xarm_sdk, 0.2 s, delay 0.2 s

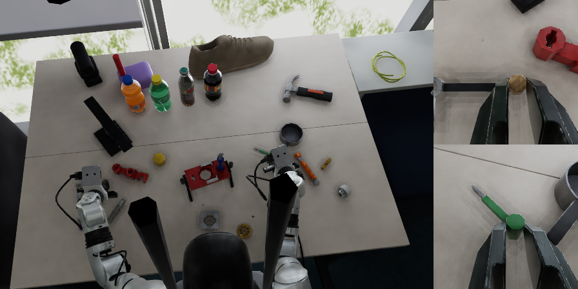R 413 -193 35, 80 16 -58, 26 -96 9, 14. L 369 340 40, 70 3 -71, 3 -100 -2, 13. Camera -27 12 1047, 44 -3 -90, -8 -100 -1
right.set_servo_cartesian([413.5, -193.2, 34.7, 170.8, -54.0, 22.5])
right.set_gripper_position(149)
left.set_servo_cartesian([368.7, 339.8, 39.7, -178.5, -44.8, 0.5])
left.set_gripper_position(139)

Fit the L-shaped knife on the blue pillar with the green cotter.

right.set_servo_cartesian([404.4, -164.6, 51.6, 174.2, -58.0, 51.0])
right.set_gripper_position(0)
left.set_servo_cartesian([338.4, 275.5, 76.3, -176.9, -41.8, -16.9])
left.set_gripper_position(0)
